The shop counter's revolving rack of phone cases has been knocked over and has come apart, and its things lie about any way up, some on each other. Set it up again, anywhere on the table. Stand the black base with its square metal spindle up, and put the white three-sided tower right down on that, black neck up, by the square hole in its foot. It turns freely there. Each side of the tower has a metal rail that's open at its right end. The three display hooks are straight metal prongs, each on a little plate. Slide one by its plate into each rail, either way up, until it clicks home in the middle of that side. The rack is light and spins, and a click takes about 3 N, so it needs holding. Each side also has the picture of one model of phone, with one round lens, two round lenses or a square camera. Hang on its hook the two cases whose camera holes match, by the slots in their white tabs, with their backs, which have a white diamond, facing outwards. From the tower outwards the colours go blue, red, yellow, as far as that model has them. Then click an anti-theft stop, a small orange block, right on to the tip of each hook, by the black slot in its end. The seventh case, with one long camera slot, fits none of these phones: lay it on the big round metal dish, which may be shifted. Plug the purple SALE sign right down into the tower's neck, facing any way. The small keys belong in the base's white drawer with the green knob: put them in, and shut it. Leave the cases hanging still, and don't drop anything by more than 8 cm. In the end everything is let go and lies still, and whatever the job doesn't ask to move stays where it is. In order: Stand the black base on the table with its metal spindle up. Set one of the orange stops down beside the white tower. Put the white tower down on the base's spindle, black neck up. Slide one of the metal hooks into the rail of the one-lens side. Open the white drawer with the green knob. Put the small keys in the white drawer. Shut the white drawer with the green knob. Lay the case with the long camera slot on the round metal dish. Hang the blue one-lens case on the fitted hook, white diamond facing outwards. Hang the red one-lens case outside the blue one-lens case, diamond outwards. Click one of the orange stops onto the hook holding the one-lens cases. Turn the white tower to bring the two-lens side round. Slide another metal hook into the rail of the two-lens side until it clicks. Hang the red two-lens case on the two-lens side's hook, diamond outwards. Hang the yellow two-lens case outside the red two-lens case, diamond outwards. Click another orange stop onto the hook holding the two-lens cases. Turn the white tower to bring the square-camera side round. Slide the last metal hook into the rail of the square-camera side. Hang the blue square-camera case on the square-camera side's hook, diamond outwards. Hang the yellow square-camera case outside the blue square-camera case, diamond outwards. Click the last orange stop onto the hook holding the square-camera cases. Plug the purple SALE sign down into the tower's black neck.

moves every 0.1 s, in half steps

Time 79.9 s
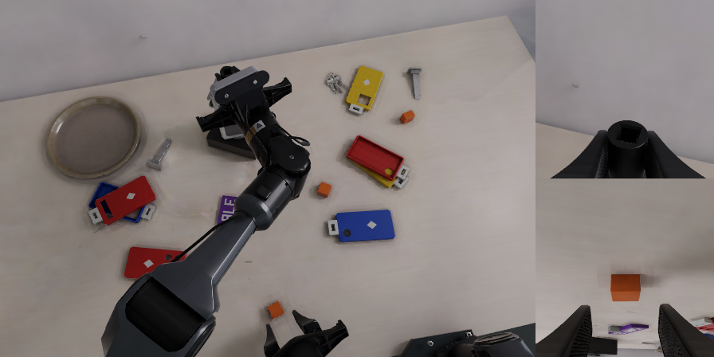C567 R506683254471575559411501455044 L483642356457517589590498544024

L513496505502506502490
L511498504
L509498504
L509498504
L507498504
L505498503
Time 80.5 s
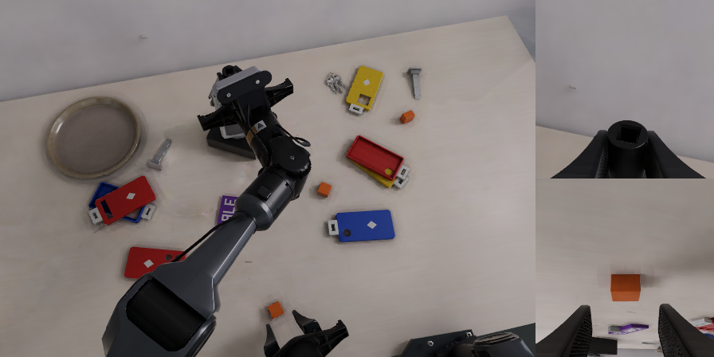C567 R506683254471575559411501455044 L484642356458516589591500543024

hold
hold
hold
L500498500500500498530
L500498500500500500530
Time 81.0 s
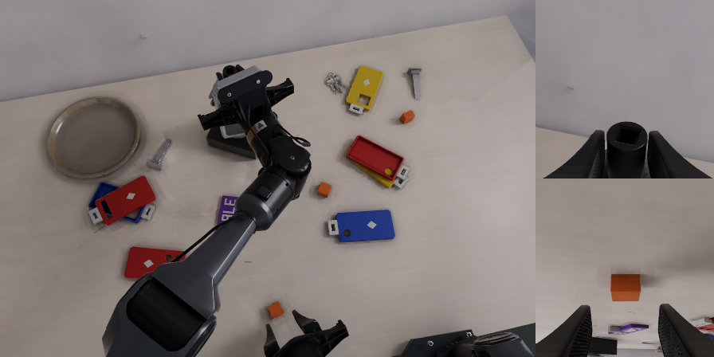C567 R506683254471575559411501455044 L484642356459516590591500542029

L500498500500500500523
L498504498498498500505
L498506498
L496504497
